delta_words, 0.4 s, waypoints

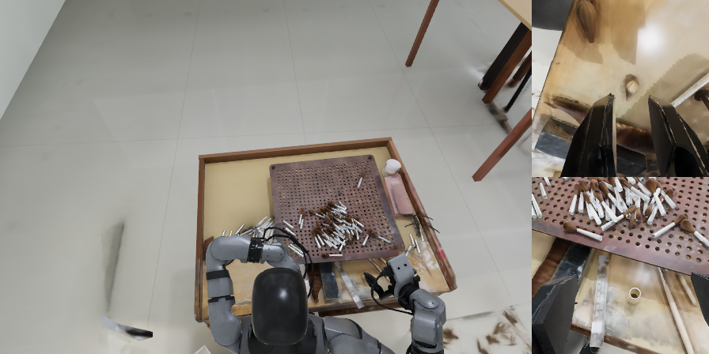R 299 851 277, -33 60 73, 92 1 40, 80. L 62 968 269, 10 99 6, -60 1 80, 23. Camera 1011, -2 82 57, 100 2 0

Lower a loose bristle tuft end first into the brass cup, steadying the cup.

R right 0 L right 7 down 33 away 8 tipaway 1 open 1
